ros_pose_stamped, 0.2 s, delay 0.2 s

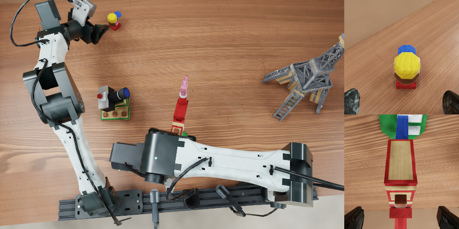R 153 42 190, 48 -17 -86, 28 96 -3, 68. L 617 278 82, 63 -60 -50, -69 -72 -1, 68. Camera -4 50 883, 31 -1 -95, -7 -100 -1
right_pose: {position: {x: 0.1530, y: 0.0417, z: 0.1904}, orientation: {x: 0.135, y: 0.955, z: -0.050, w: 0.259}}
right_gripper: {position: 0.0681}
left_pose: {position: {x: 0.6165, y: 0.2779, z: 0.0824}, orientation: {x: 0.803, y: -0.326, z: 0.465, w: 0.182}}
left_gripper: {position: 0.0675}

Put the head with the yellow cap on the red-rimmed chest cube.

right_pose: {position: {x: 0.1530, y: 0.0416, z: 0.1907}, orientation: {x: 0.136, y: 0.955, z: -0.050, w: 0.259}}
right_gripper: {position: 0.0677}
left_pose: {position: {x: 0.6125, y: 0.2773, z: 0.0829}, orientation: {x: 0.803, y: -0.326, z: 0.465, w: 0.181}}
left_gripper: {position: 0.0666}
